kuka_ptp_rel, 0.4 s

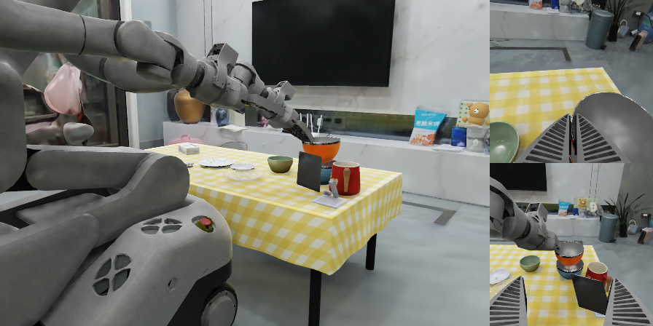R joints -128 4 9 -164 5 -17 5, 339 -265 255, 93 -1 -37, -1 -100 1, 118. L joints 25 -25 30 -67 -21 42 34, 668 -214 136, 75 -26 -61, -22 -97 14, 6. Camera -444 -872 338, 75 63 -22, 65 -76 0

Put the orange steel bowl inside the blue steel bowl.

L: PTP_REL {A1 -0.79, A2 0.11, A3 0.04, A4 2.18, A5 -0.07, A6 -0.95, A7 -0.79}
L: GRIP(0.0)
